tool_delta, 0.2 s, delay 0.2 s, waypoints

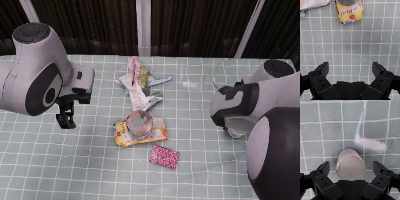R 296 850 386, 0 100 0, 100 0 -5, 85. L -220 727 383, 2 100 0, -4 0 -100, 85. Camera 887, 0 86 50, 100 0 0

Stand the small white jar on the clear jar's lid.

R499500498500500500501 L491509491500499501501
